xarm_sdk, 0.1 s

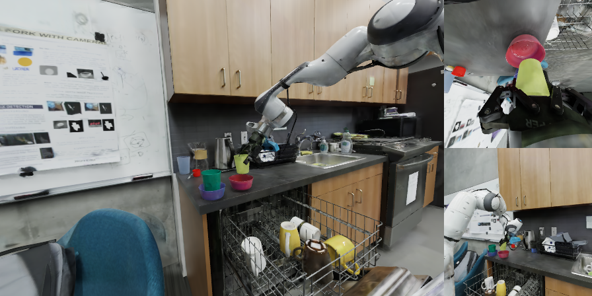R 630 246 135, -1 68 -73, -100 1 2, 73. Camera -17 604 292, 92 -37 -11, -38 -92 -6
arm.set_servo_cartesian([629.8, 246.3, 134.9, 178.3, 43.0, -91.6])
arm.set_gripper_position(703)

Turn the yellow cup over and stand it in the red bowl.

arm.set_servo_cartesian([638.0, 250.2, 134.9, 179.2, 44.8, -90.5])
arm.set_gripper_position(317)
